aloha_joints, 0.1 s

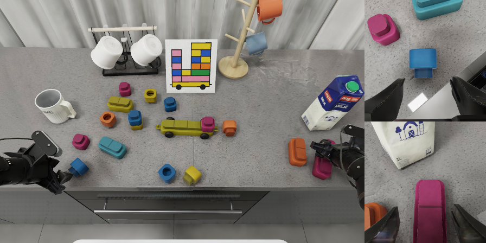R joints -34 76 -45 18 23 -20, 310 -461 68, 64 -27 -72, -42 -91 -3, 63. L joints 30 67 -52 -29 70 80, 233 332 89, 39 -24 -89, -62 -78 -7, 48. Camera -3 5 697, 55 -1 -84, 0 -100 1
[0.520, 1.171, -0.911, -0.503, 1.215, 1.392, 0.49, -0.600, 1.318, -0.790, 0.318, 0.396, -0.353, 0.64]

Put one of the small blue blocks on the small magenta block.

[0.530, 1.234, -0.911, -0.479, 1.194, 1.391, 0.48, -0.607, 1.334, -0.808, 0.358, 0.360, -0.351, 0.65]
